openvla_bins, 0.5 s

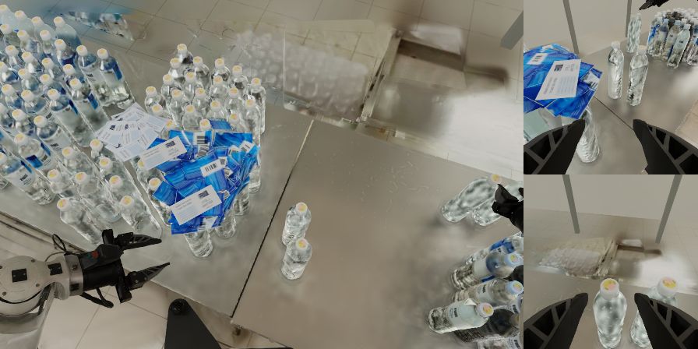R 586 40 868, 12 -53 84, 99 15 -5, 50. L -220 170 779, 77 -7 63, 41 82 -41, 50. Camera 1061, 2 -46 -89

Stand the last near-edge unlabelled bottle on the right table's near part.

128 128 128 128 128 128 158 27 102 145 129 113 98 158
